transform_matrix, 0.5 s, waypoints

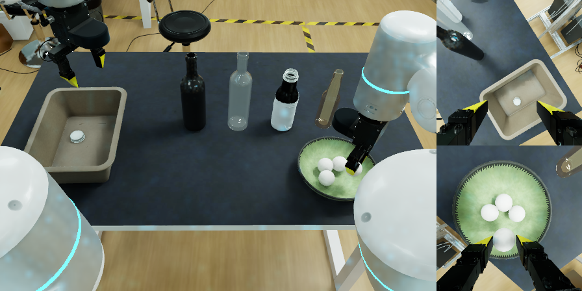R 589 -335 78, -1 0 -100, 76 -65 -1, 39. L 735 312 252, 0 0 -100, -86 51 0, 81. Camera 44 17 789, 66 -2 -75, -1 -100 1
right matrix: 0.651 0.759 -0.008 0.589 0.759 -0.651 0.005 -0.335 -0.002 -0.009 -1.000 0.078; gripper: 0.039
left matrix: -0.510 -0.860 -0.001 0.735 -0.860 0.510 -0.004 0.312 0.004 -0.001 -1.000 0.252; gripper: 0.081

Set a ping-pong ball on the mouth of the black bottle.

right matrix: 0.488 0.873 -0.005 0.704 0.872 -0.488 0.033 -0.196 0.027 -0.021 -0.999 0.157; gripper: 0.033
left matrix: -0.511 -0.860 -0.001 0.734 -0.860 0.511 -0.003 0.313 0.003 0.000 -1.000 0.252; gripper: 0.082
